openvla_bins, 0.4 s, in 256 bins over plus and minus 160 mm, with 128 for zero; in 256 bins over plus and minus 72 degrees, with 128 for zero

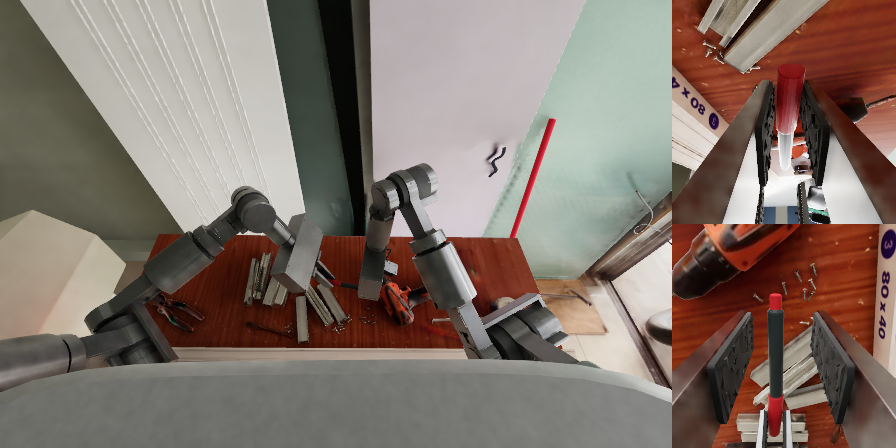R 82 149 786, 0 62 79, -20 77 -61, 32. L -21 145 826, 50 61 62, 21 -77 60, 14. Base. Head 0 52. Camera 855, 0 -61 -79

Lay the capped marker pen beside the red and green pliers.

161 114 115 128 125 126 86 42 105 145 129 120 118 0 128 128 128 128 128
